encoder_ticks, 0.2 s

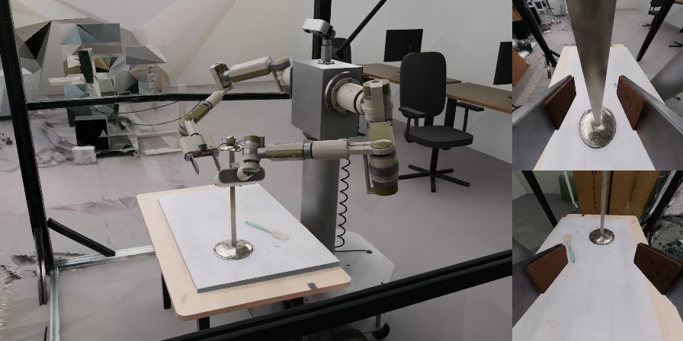R joints -23 44 -85 140 50 -88, 458 -111 220, -7 86 -51, 100 9 0, 84. L joints 11 32 -97 -142 55 80, 447 192 265, -7 -86 -50, -100 8 0, 50. Camera 901 1677 880, -32 -88 -34, -94 34 0
1786,2547,1077,3637,2615,1043,84,2178,2409,941,429,2676,2955,50

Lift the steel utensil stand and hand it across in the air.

1786,2547,1077,3637,2615,1043,84,2179,2418,937,435,2668,2952,10
